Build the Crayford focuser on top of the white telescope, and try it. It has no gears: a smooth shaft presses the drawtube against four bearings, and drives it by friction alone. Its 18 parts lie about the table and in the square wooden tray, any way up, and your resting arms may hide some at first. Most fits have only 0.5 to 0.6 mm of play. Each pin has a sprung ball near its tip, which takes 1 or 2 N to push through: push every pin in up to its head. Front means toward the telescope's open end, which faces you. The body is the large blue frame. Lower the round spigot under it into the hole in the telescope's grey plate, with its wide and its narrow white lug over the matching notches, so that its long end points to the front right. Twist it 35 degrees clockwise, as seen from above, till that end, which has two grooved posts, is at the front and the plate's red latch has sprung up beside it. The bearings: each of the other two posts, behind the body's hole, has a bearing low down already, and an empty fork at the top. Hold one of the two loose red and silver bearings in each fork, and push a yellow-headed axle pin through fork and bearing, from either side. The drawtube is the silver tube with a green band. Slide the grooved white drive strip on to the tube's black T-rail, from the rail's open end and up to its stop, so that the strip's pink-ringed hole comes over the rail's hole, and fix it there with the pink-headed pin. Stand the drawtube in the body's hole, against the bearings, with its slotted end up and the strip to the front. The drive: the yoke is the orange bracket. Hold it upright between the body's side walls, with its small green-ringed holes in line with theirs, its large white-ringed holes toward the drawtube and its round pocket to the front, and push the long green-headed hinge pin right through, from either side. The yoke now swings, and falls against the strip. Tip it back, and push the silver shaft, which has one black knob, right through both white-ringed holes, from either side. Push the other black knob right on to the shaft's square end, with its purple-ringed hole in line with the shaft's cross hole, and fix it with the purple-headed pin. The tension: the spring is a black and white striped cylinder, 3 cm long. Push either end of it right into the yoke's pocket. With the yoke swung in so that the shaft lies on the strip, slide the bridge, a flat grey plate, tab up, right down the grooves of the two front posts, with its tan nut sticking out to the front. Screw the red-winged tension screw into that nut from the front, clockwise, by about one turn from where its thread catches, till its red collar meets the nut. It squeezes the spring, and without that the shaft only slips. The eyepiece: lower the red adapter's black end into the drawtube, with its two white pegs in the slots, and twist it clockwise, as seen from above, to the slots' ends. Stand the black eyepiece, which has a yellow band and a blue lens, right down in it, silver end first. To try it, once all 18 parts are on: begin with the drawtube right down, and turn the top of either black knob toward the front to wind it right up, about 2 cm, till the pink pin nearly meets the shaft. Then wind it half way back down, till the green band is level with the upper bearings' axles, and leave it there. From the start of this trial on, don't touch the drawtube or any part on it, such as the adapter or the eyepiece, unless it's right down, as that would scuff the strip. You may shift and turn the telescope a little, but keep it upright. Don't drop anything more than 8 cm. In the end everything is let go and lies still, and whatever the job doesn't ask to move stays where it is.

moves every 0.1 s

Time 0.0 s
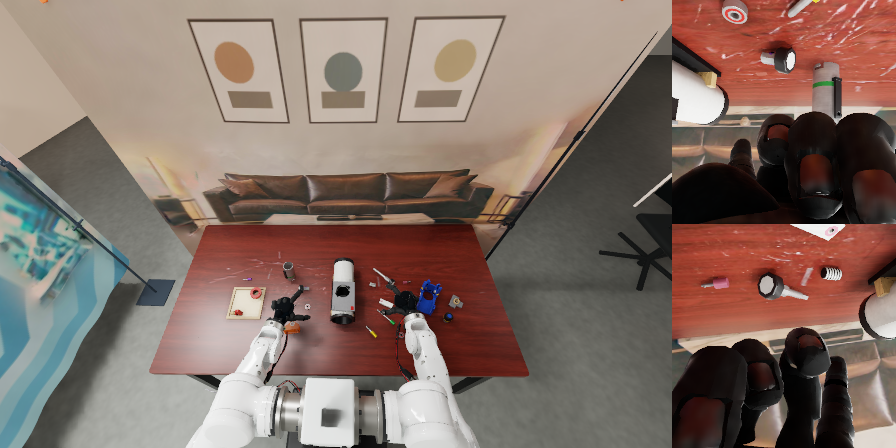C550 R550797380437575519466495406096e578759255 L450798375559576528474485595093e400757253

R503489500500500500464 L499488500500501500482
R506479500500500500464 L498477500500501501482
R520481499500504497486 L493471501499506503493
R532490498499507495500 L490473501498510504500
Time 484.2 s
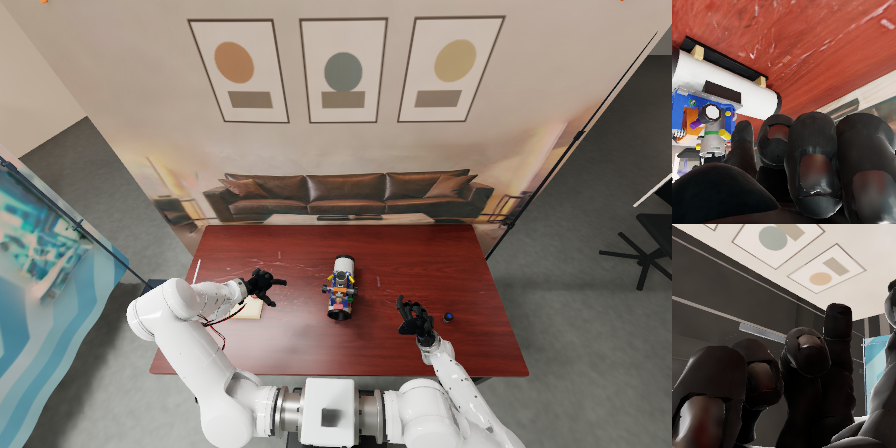C550 R549737358462514592519598493022e599739251 L430763376539591484537500593074e399651315

R503491505501501504500e501501504
R502489506500500506500e501501506
R503486507500500507500e502500507
R504484508500500508500e502500508
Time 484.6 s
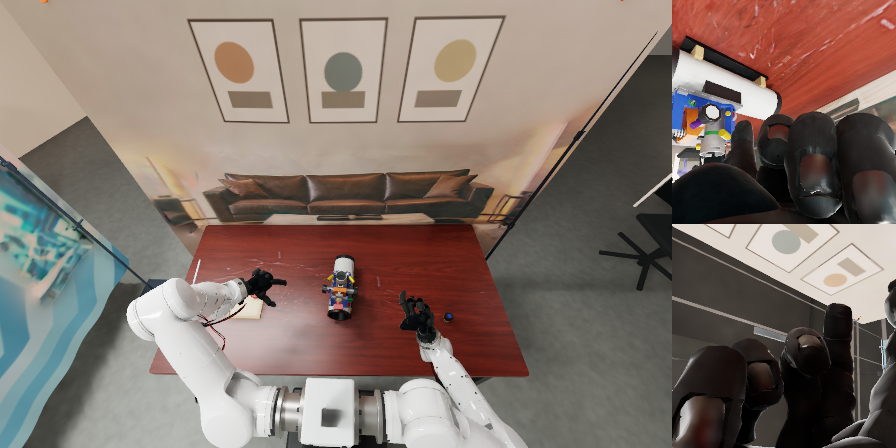C550 R551732361462510592510599493022e600740253 L430763376539591484537500593074e399651315

R505482509500500509500e502500509
R506481510500500510500e502500510
R506479511500500511500e502500511
R507478512500500512500e503500512
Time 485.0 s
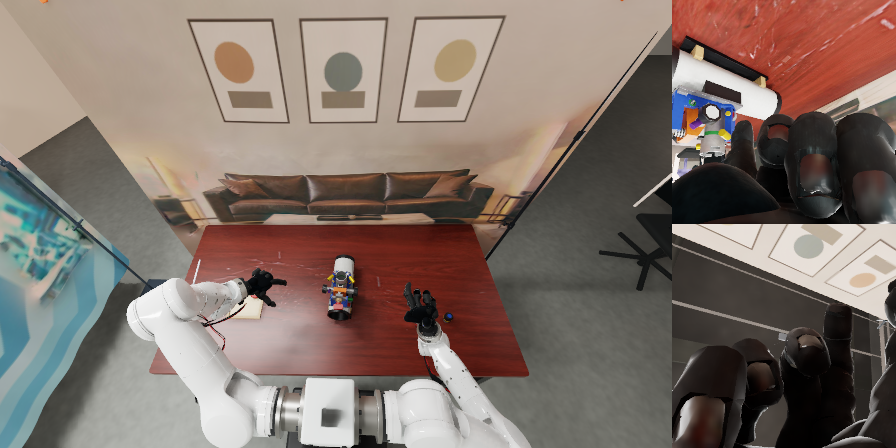C550 R554724365461505592494600493022e601739257 L430763376539591484537500593074e399651315

R508477513500499513500e503499513
R509477513499499513500e503498514
R509477513499499514500e504497514
R510477514498499515500e504497515
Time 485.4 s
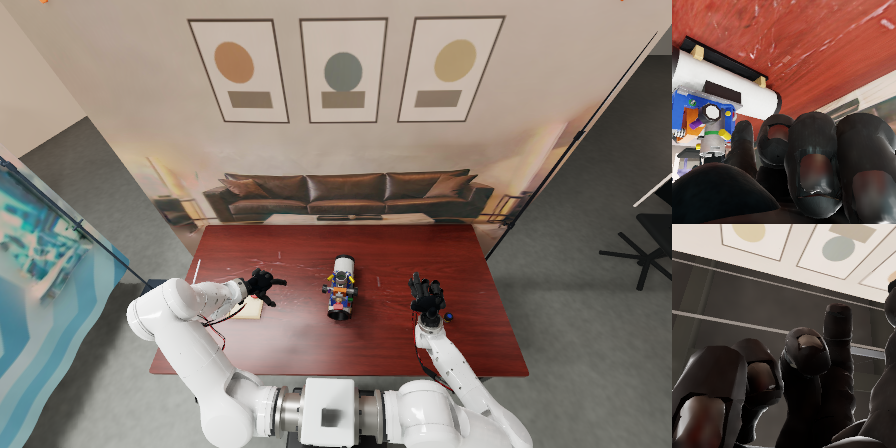C550 R559715370460498591474596491022e602739262 L430763376539591484537500593074e399651315

R510478515498498515500e504497515
R510478516497498516500e504496516
R510480516496498516500e504495516
R510481516496497516500e504494516
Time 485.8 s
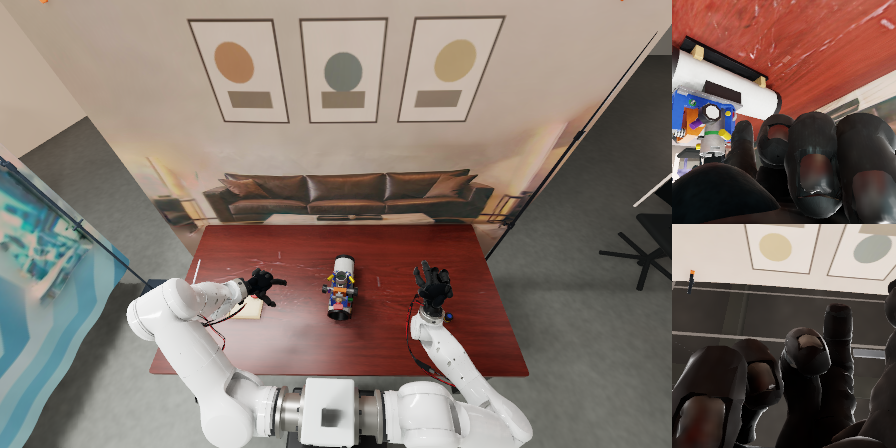C550 R564708377459493591452587485022e604737268 L430763376539591484537500593074e399651315

R510483517495497517500e504493516
R509484518495497517500e504492516
R508486518494497516500e504491516
R508488518493496516500e504490515
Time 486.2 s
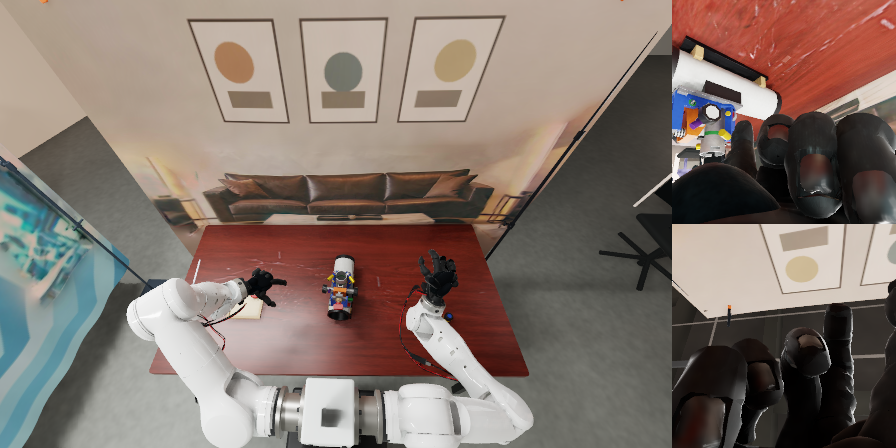C550 R569703384457490590433570476022e606734274 L430763376539591484537500593074e399651315

R507491517492496516500e504490514
R505493517492496516500e504489514
R504495517491496516500e504488514
R502497517491496516500e504487513
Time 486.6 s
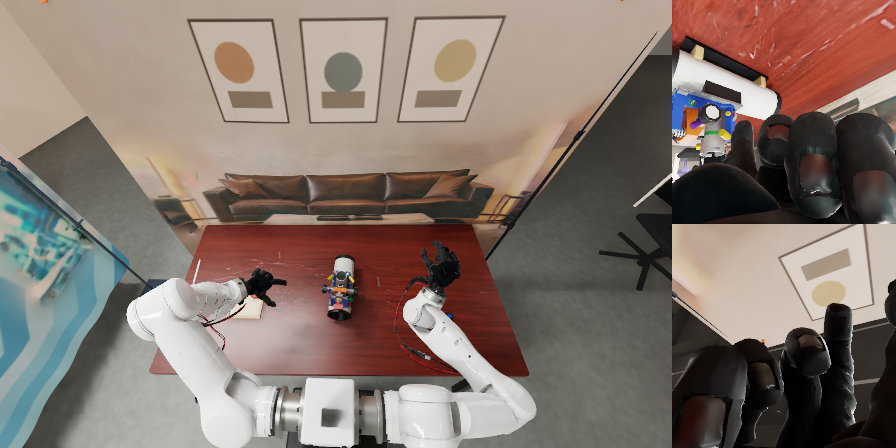C550 R572702391455491589420547464022e608729279 L430763376539591484537500593074e399651315

R501499516490495515500e504487512
R499501514489495515500e504486511
R498503513489496515500e504486510
R496505512489496514500e504485510
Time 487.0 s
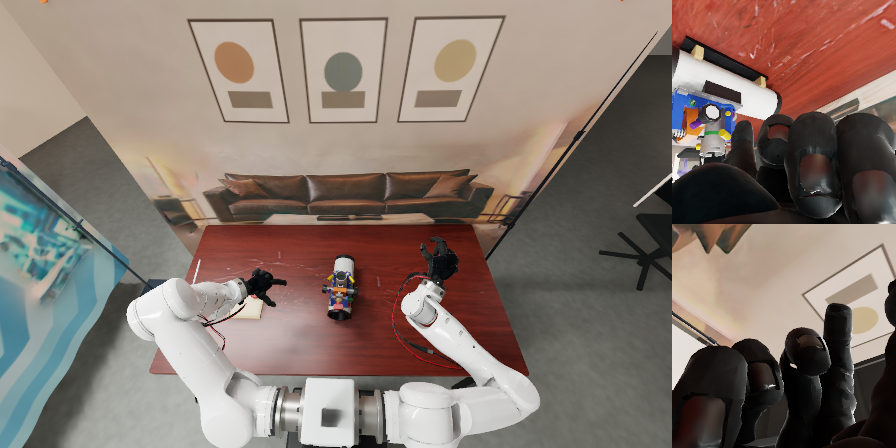C550 R573704397451494587414521453022e609724283 L430763376539591484537500593074e399651315

R495506510488495514500e504485508
R494507508487495514500e504485506
R493509506487495513500e504485505
R492511503487496513500e504485505
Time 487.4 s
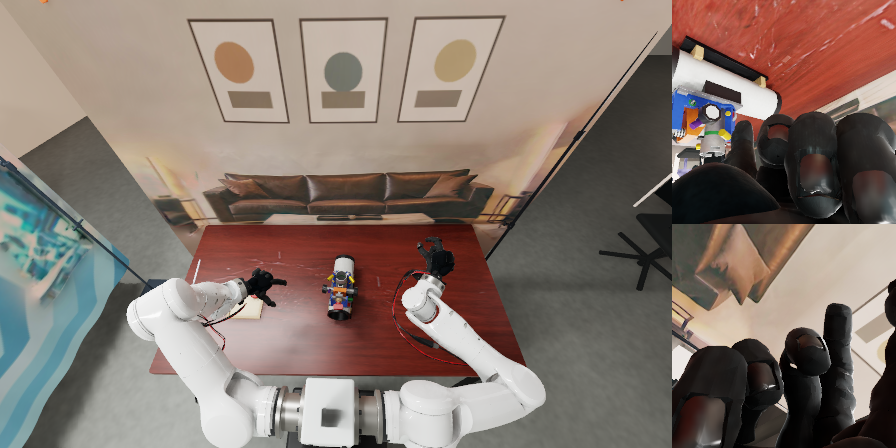C550 R571709400446499584416492446022e611718285 L430763376539591484537500593074e399651315

R491512501486496513500e503485504
R490512499486496512500e503485503
R490512497487496512500e503485502
R489513494487496512500e503486501
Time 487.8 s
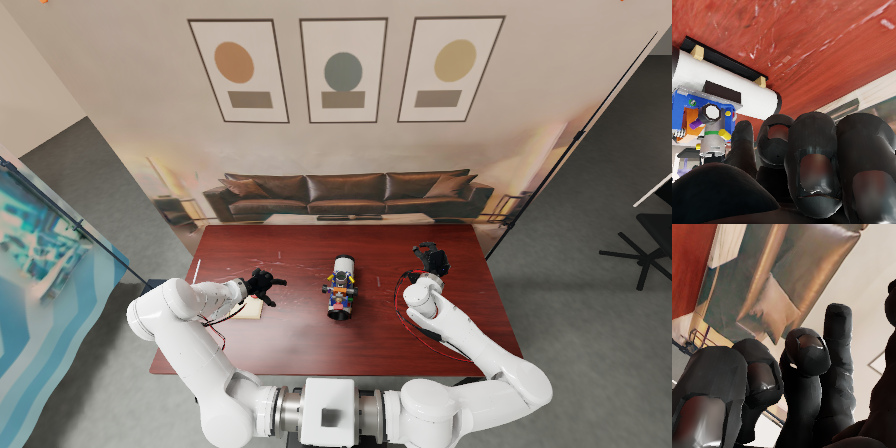C550 R567716400441505581423465446022e612712286 L430763376539591484537500593074e399651315

R488513492486497512500e503486500
R487513490486497511500e502487500
R487512488487497510500e502487499
R487512487487497511500e503488497
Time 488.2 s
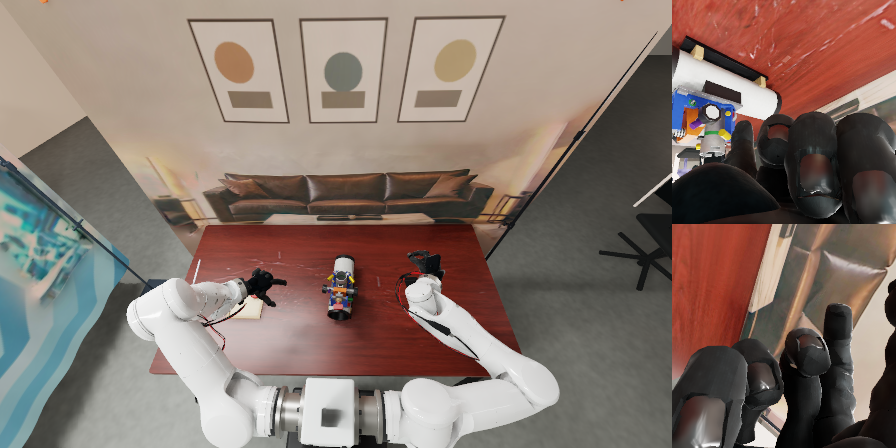C550 R562723395437510577434442453022e613707286 L430763376539591484537500593074e399651315

R487512485487497511500e502489497
R487510484487497510500e502489496
R486510482487497510500e502490496
R486508482488497510500e502491496
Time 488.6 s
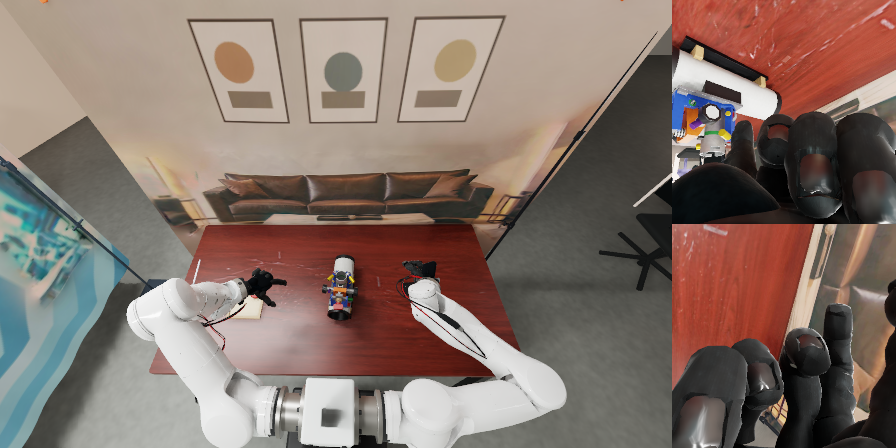C550 R556728388432514572447424464022e614703284 L430763376539591484537500593074e399651315

R486508481488497510500e502491495
R487507480488498509500e502492495
R487505480489498509500e501493496
R487504481490498508500e501494495
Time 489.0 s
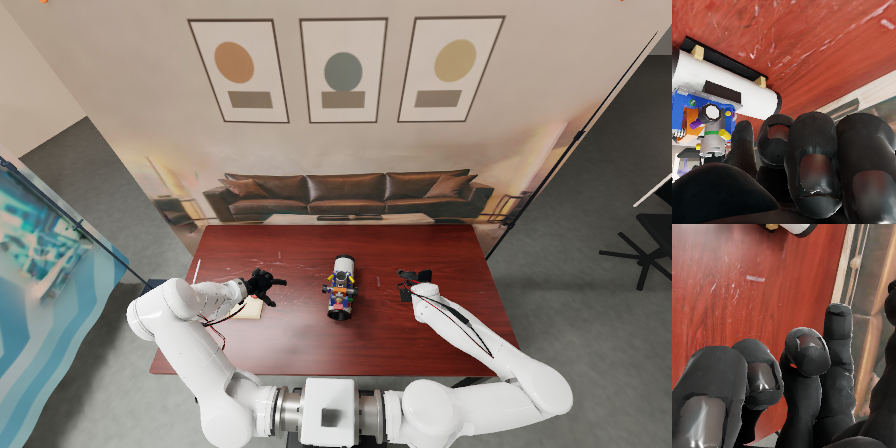C550 R550731380427515567460412477022e615700282 L430763376539591484537500593074e399651315

R487503482491498508500e501494496
R488502482491498508500e501495496
R489502482491499507500e501496496
R489501483492499506500e501496496
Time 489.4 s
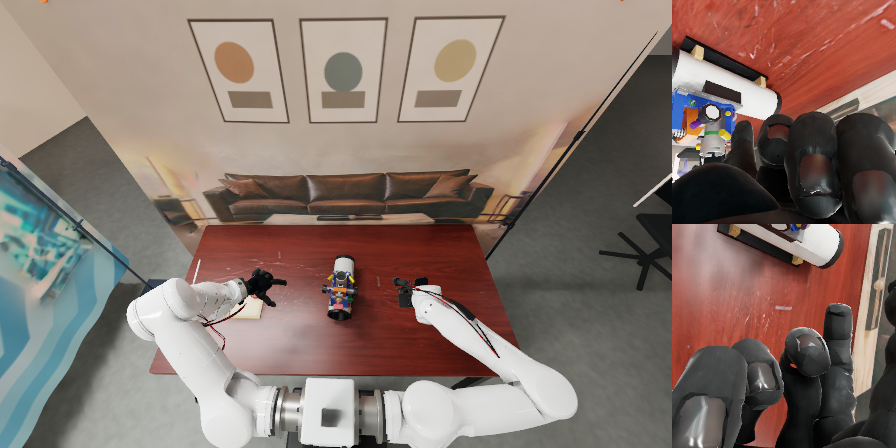C550 R545733373424516564471405488022e615698280 L430763376539591484537500593074e399651315

R489500485493498506500e501496496
R491499487494499506500e501497496
R492499488495499505500e501498496
R493499489496499504500e501498497
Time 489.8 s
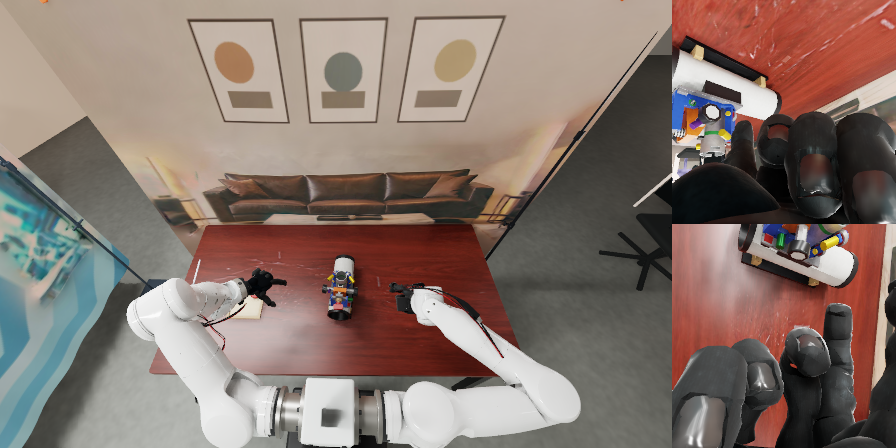C550 R541733367422515561479402496022e615697279 L430763376539591484537500593074e399651315

R495499491496499504500e500498497
R495499493497499503500e500499498
R497500496498499502500e500499499
R498500497e500500500
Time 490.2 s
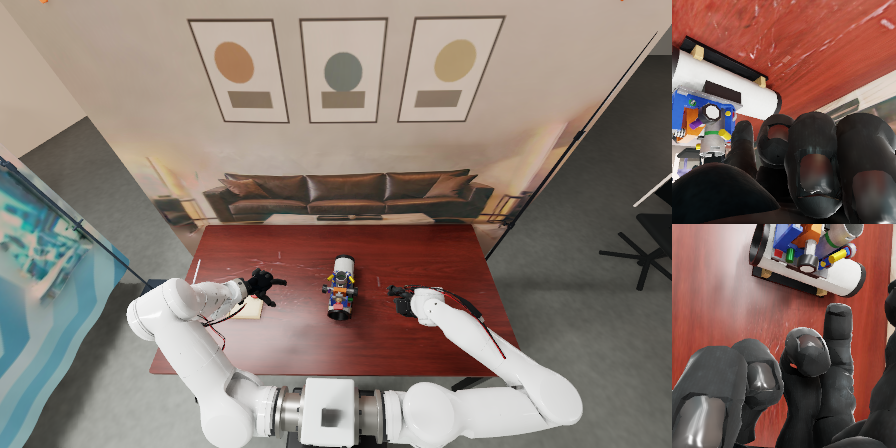C550 R539733365421514560482402499022e616697278 L430763376539591484537500593074e399651315

Re500500500
hold
hold
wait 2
R492510500
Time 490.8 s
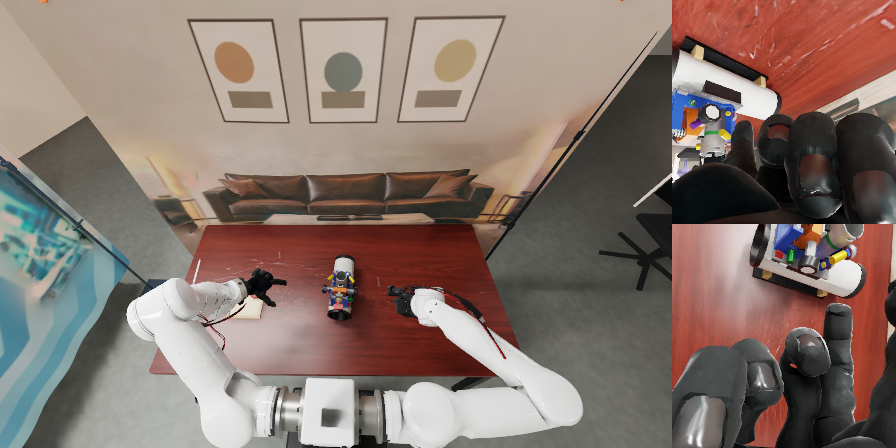C550 R539733365421514560483402499022e615697279 L430763376539591484537500593074e399651315

R484520501
R476528499
R475530499
R476528498
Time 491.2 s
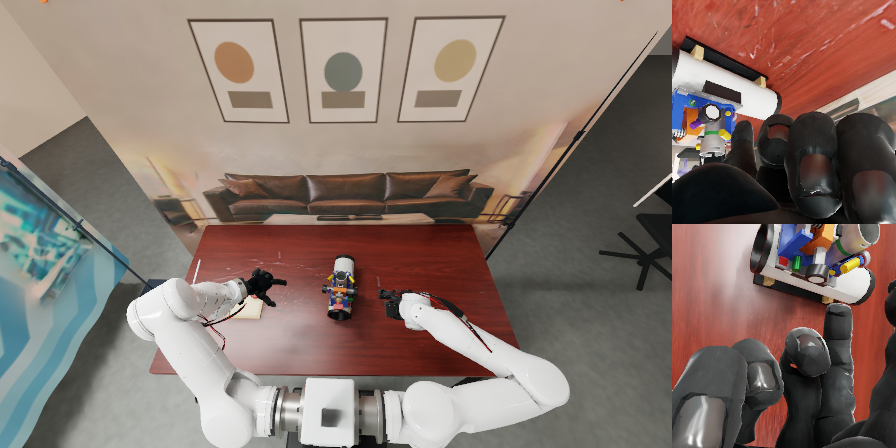C550 R531743366421513560482402499022e614700286 L430763376539591484537500593074e399651315

R476529499
R476530500
R476531500
R484521499
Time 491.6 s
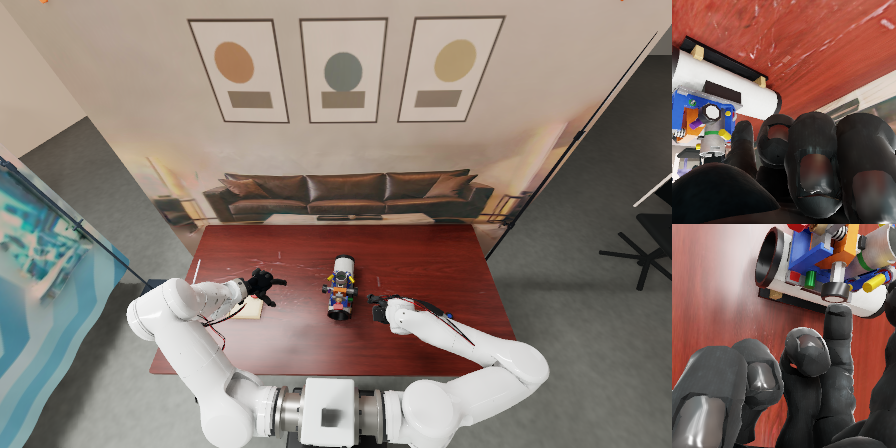C550 R522753366421513559483401499022e610705296 L430763376539591484537500593074e399651315

R483521499e490502520
R480524502e487504525
R475529501
R484519501
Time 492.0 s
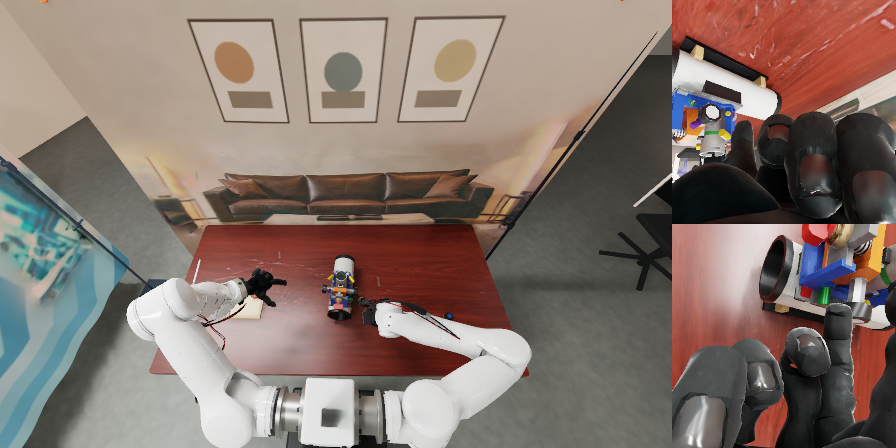C550 R514762366421513559483401499022e606708305 L430763376539591484537500593074e399651315

R484519500
R483519503
R482521501e484504521
R486517501e486500518
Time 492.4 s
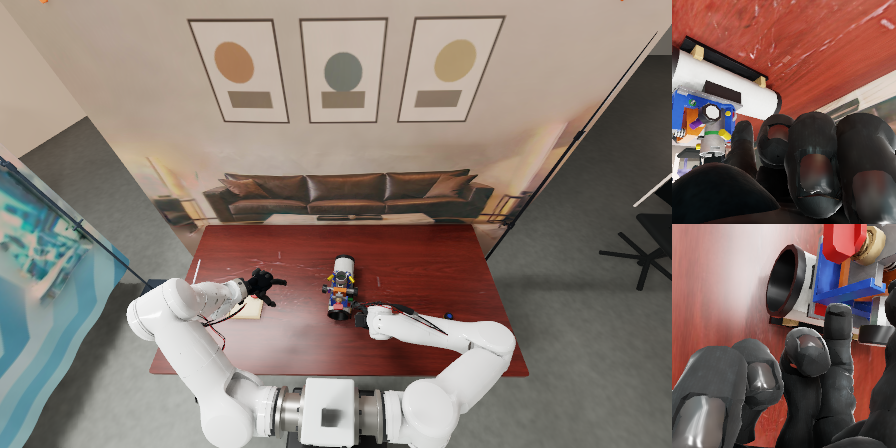C550 R507770367421514560483401500022e601711311 L430763376539591484537500593074e399651315

R491510502
R492507502
R492506502
R492506501
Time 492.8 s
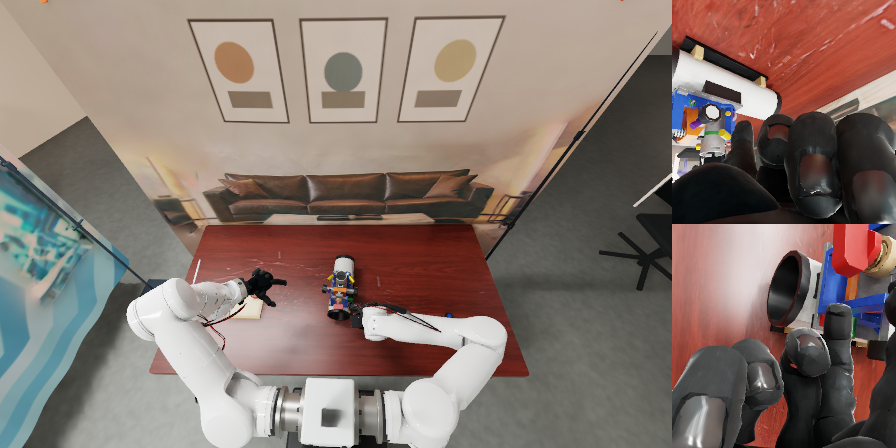C550 R504772367421514559483401500022e598711315 L430763376539591484537500593074e399651315

R493506502e492494511
R494505502e492492511
R495504502
R495504502
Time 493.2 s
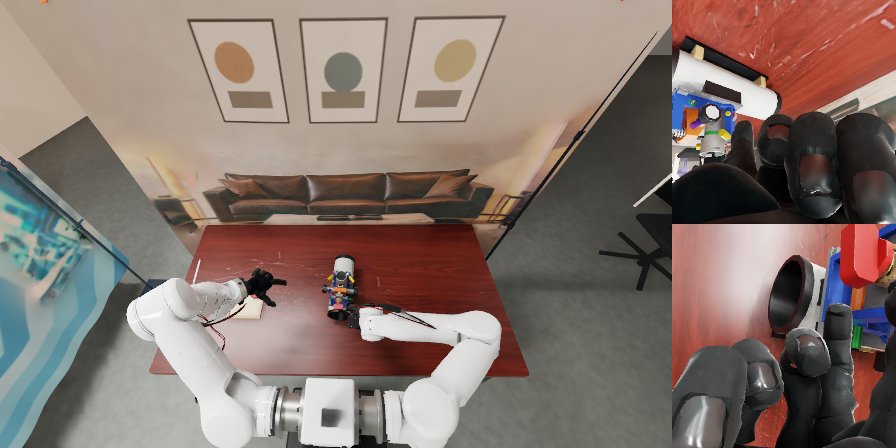C550 R502774367421514559483402500022e595710318 L430763376539591484537500593074e399651315

R495503502
R497502502
Re497495504
Re498494503
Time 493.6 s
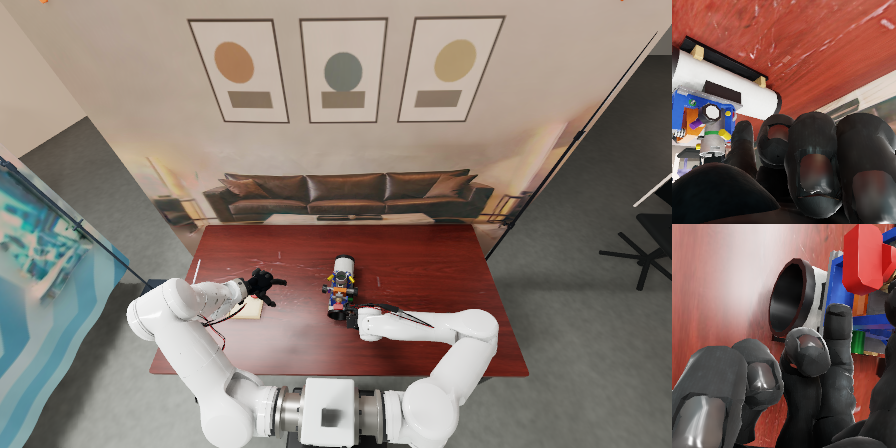C550 R501775368421514559483401500022e594710319 L430763376539591484537500593074e399651315

hold
hold
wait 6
R495502501502500502500
R491503502503499503500
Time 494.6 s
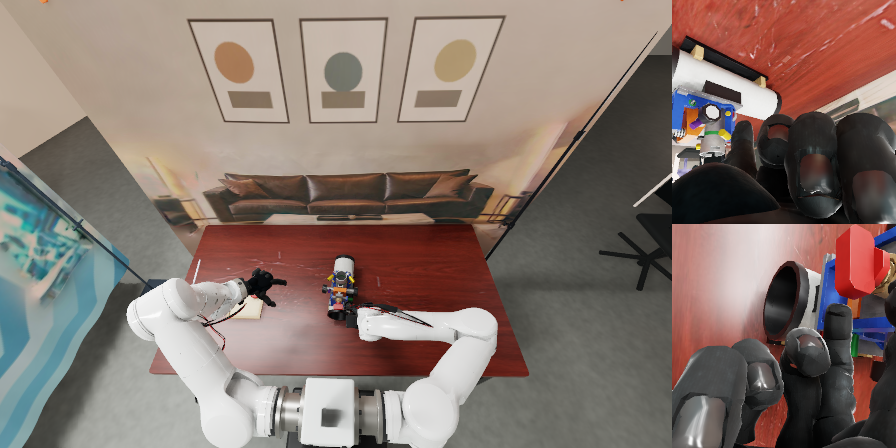C550 R499775369420511560484401498022e593709320 L430763376539591484537500593074e399651315

R491504500503498502500
R493503501
R493503500
R494502501500500501500
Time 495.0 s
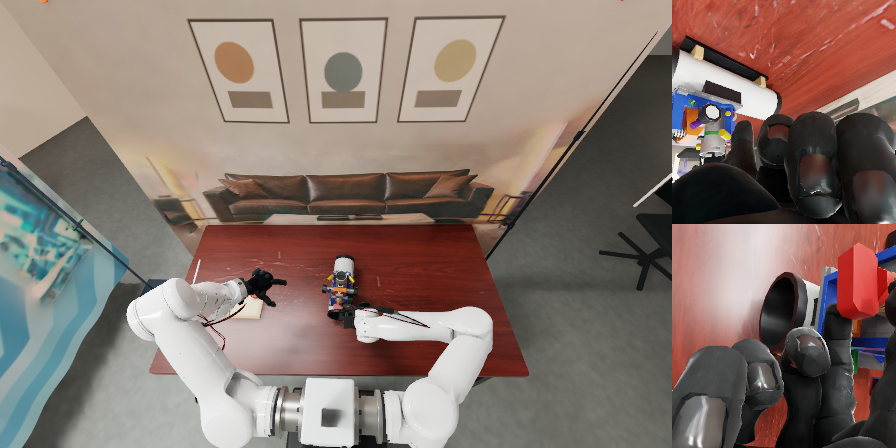C550 R496776369419509559486401495022e591711322 L430763376539591484537500593074e399651315

R494502501e493495507
R493502501e492494508
R494501501
R497501501
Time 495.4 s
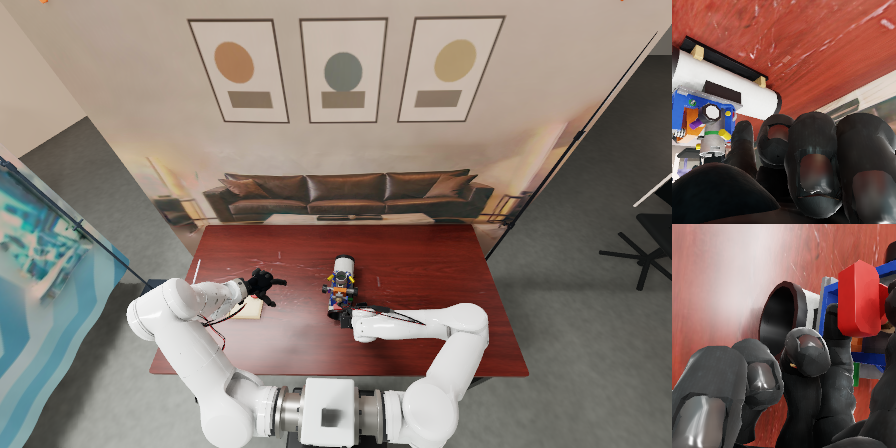C550 R494776370419508559487401495022e589710324 L430763376539591484537500593074e399651315

hold
hold
hold
hold
R500500500500500500482
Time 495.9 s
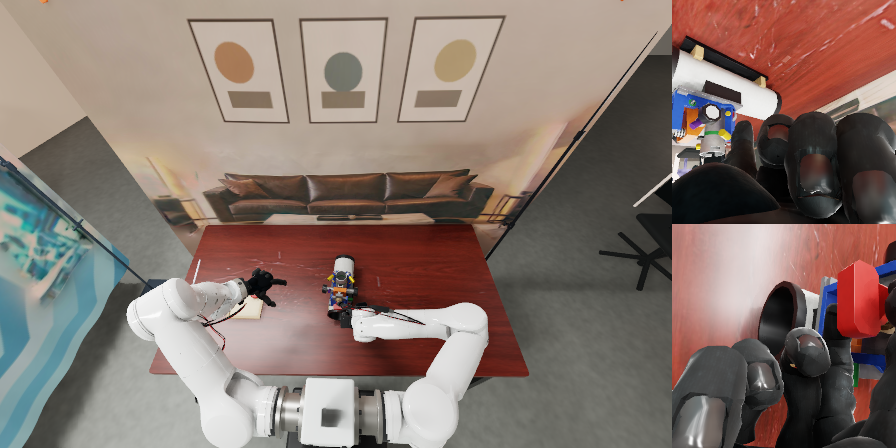C550 R494776370419508559487401495018e589710324 L430763376539591484537500593074e399651315

R500500500500500500482
R500500500500500500495
hold
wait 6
R501500500500498501500
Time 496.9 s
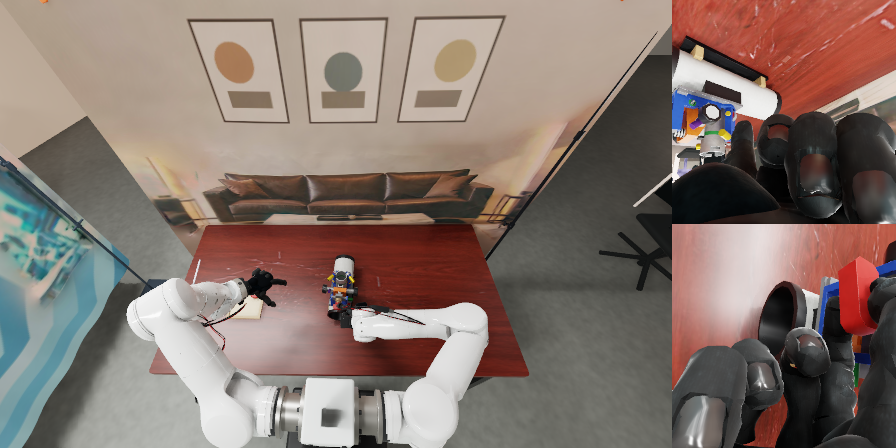C550 R494776370419508558487401495009e589710324 L430763376539591484537500593074e399651315

R501500501501495502500
R501500501501497507500
R501500501501499512500
R501501500501500515500
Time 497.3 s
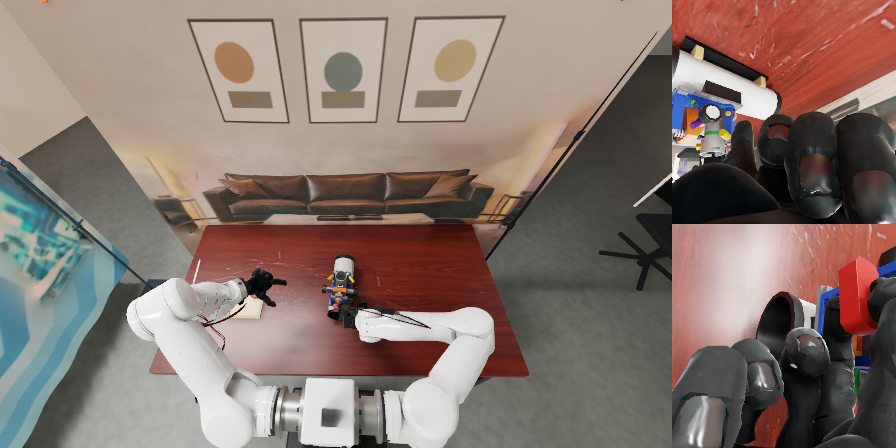C550 R494776370417497556499400493009e593711320 L430763376539591484537500593074e399651315

R501501500502500517500
R501501500502500518500
R501501500501499518500
R501501500501499518500
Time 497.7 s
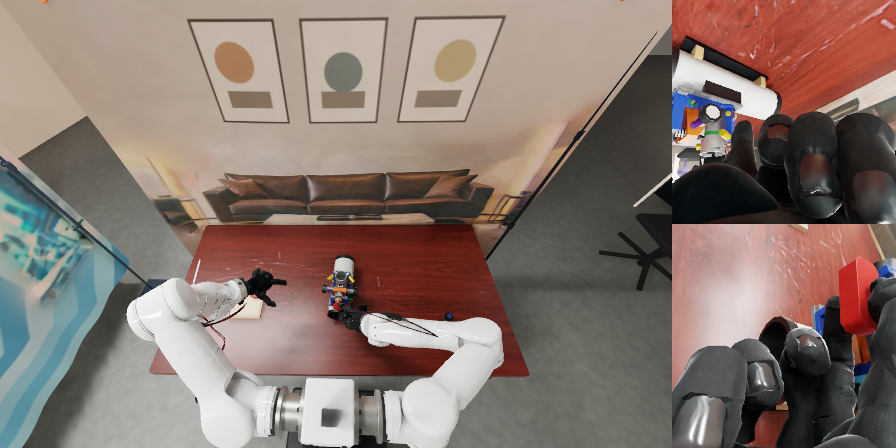C550 R494776370420474555524403490009e598715314 L430763376539591484537500593074e399651315

R501501500502500518500
R501502500502500519500
R501502500501500519500
R501501501501500518500
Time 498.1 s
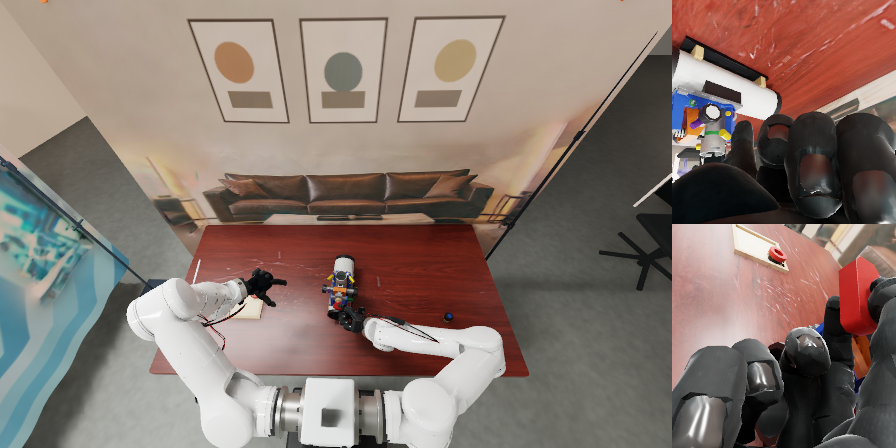C550 R494776370430453553549414488009e599720310 L430763376539591484537500593074e399651315

R501501501501500518500
R501502501502500518500
R501502501502500518500
R501502501501500518500
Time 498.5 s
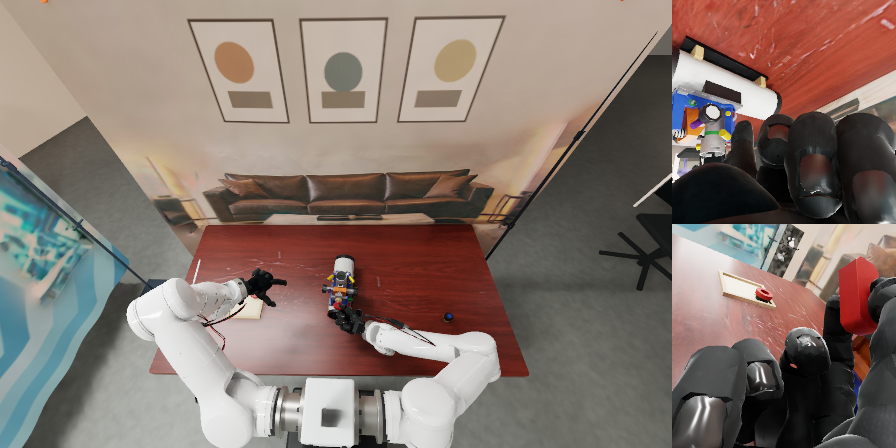C550 R494776370445434551570430486009e597727308 L430763376539591484537500593074e399651315

R501501501501500518500
R501501501502500518500
R501502501502500518500
R501502501501501517500
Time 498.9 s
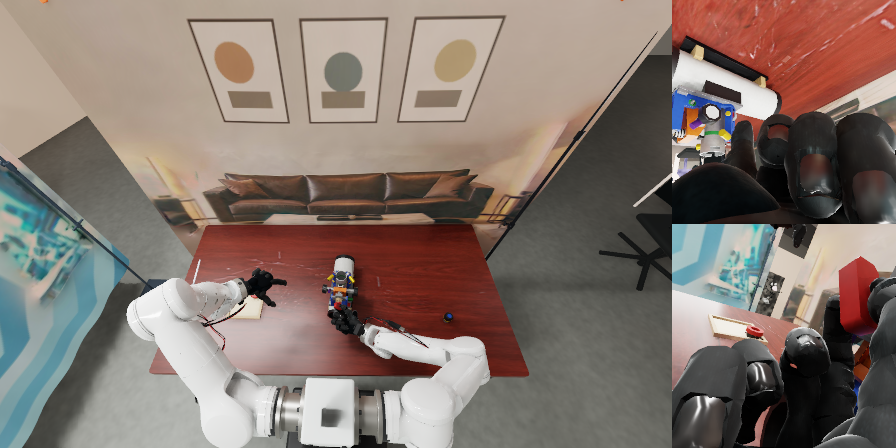C550 R494776370463421549585450484009e592734307 L430763376539591484537500593074e399651315

R501501501501501515500
R501501501501500512500
R501501501501500510500
R500500500500500500500
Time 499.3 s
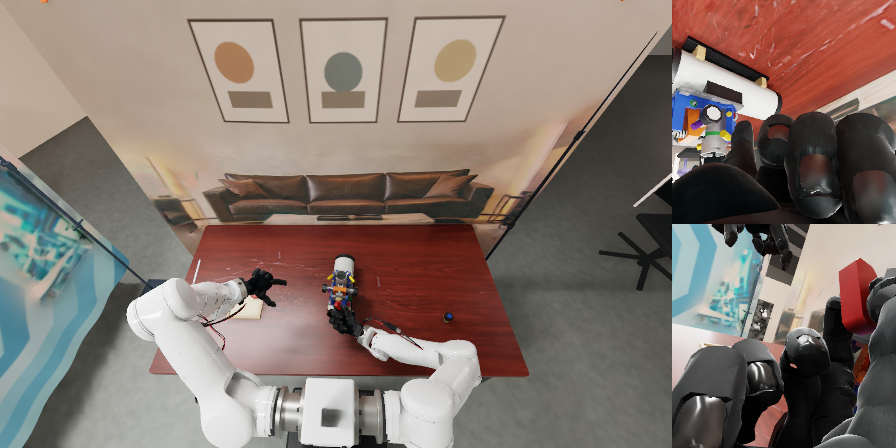C550 R494776371475416548591463483009e588739307 L430763376539591484537500593074e399651315

R500500500500500500507
R502499499
R502499499
hold
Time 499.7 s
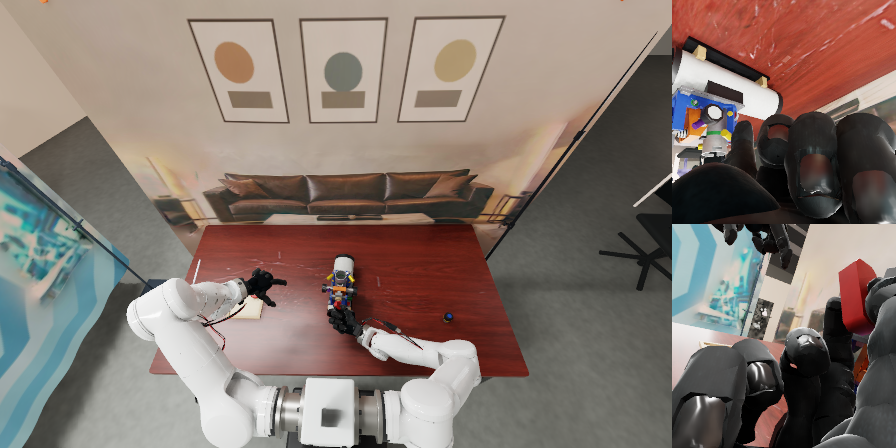C550 R494776371474416548591462483009e588739307 L430763376539591484537500593074e399651315

hold
R501499499500500501517
R500499499500500500517
R500500499500500500509
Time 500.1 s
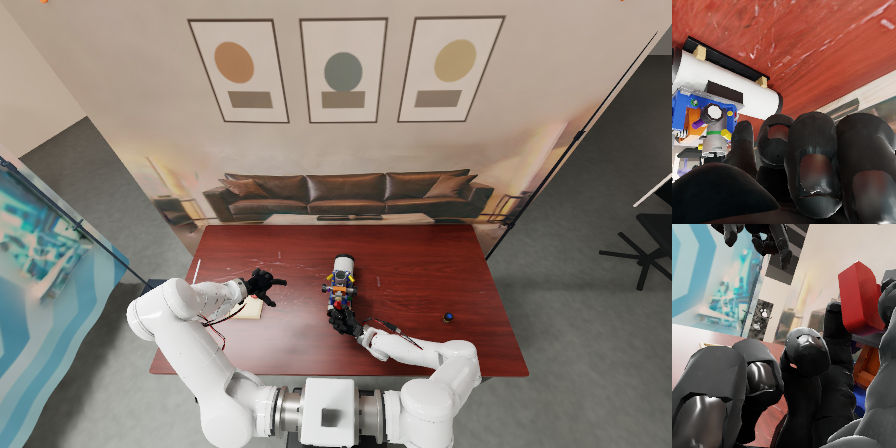C550 R494776370475416548591463483018e588740307 L430763376539591484537500593074e399651315

hold
hold
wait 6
Re502509488
Re502517476
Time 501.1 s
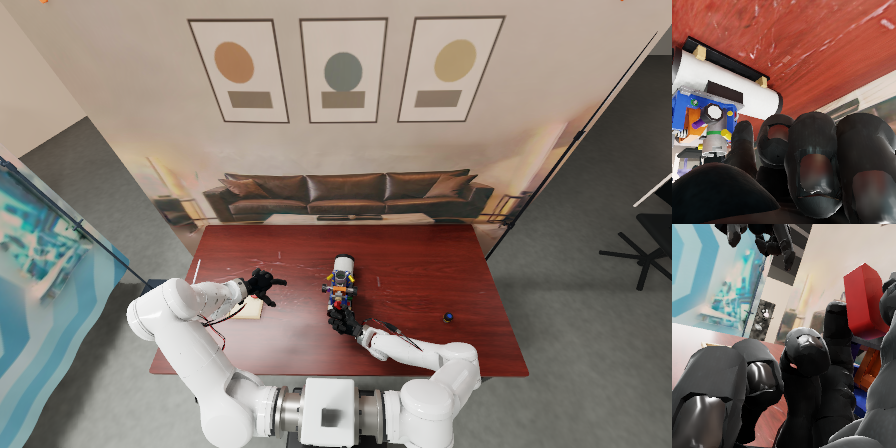C550 R493776370474416547591463483019e588741304 L430763376539591484537500593074e399651315

R503500502e501521469
R503500502e499522467
R502502500e496523464
R502504499e493525462
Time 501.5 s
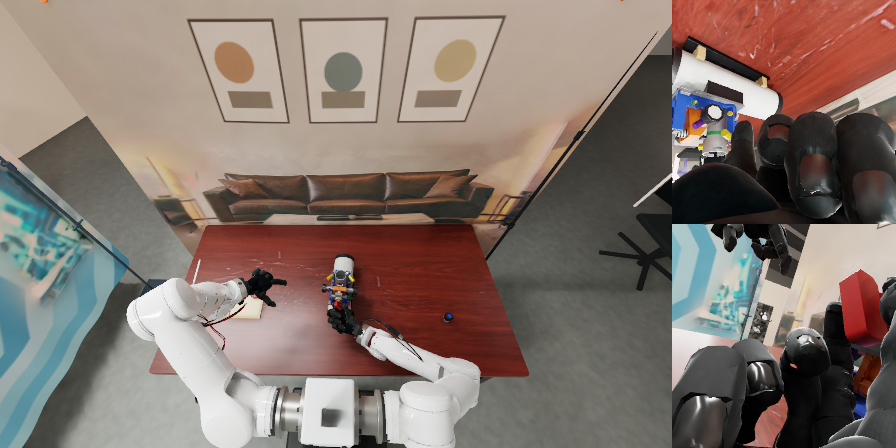C550 R493775371476415547592465483019e587748295 L430763376539591484537500593074e399651315

R504505499e490525460
R505506500e486525458
R506505501e482526455
R506505501e476527454
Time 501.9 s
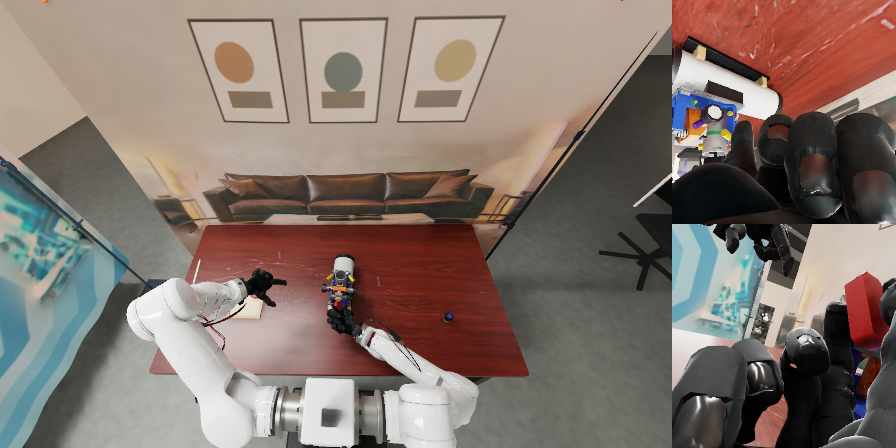C550 R492774370476415547592465484019e583755285 L430763376539591484537500593074e399651315

R507506501e472526454
R507506501e468525455
R508506502e469520461
R508507501
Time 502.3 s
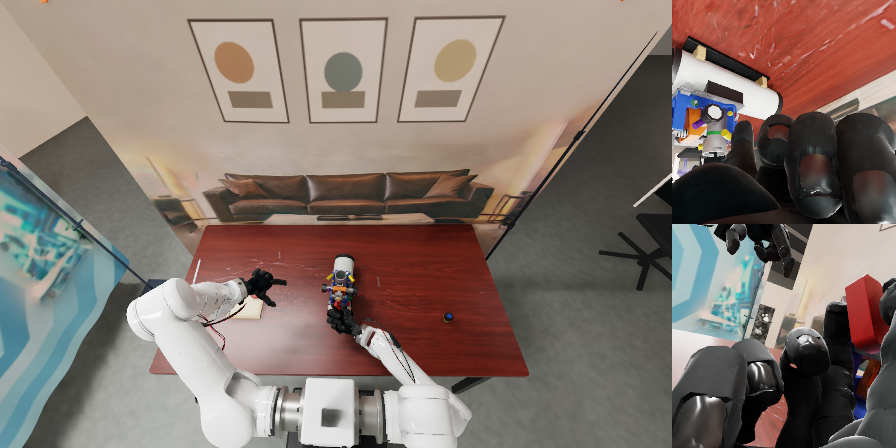C550 R493774370476415547592465483019e576761275 L430763376539591484537500593074e399651315

R508507501
R504506499
R502504500
R504502502
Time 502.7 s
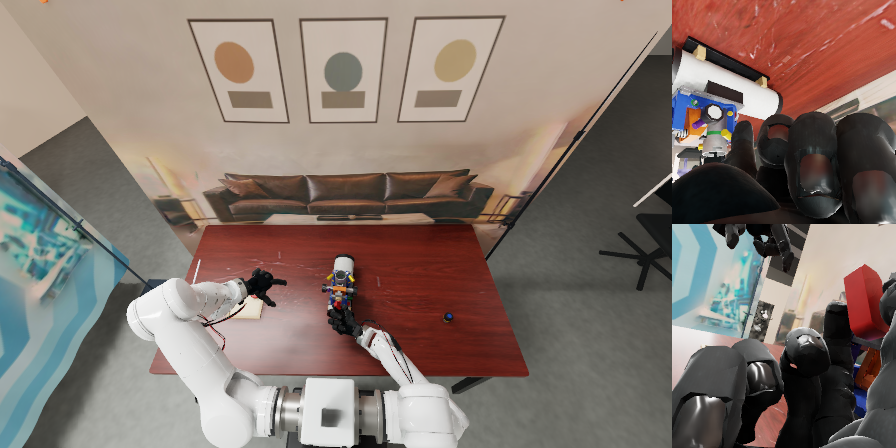C550 R493776370475416548592464483019e574762272 L430763376539591484537500593074e399651315

R503501502
R502501501
hold
hold
